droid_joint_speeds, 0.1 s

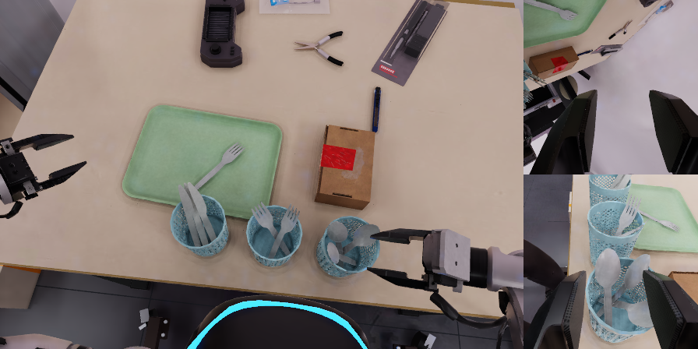R joints 0 -73 -21 -20 51 14 76, 201 -138 173, 10 90 -42, 99 -7 9, 42. L joints -84 101 -111 42 85 49 75, 290 325 205, 68 -60 -43, 73 48 49, 39. Camera 96 15 669, 38 5 -92, 12 -99 0

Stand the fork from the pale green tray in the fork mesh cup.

[0.03, 0.00, -0.11, 0.29, -0.15, -0.03, -0.10, 0.48, 0.17, -0.11, -0.05, -0.21, -0.36, -0.16, -0.28, 0.51]
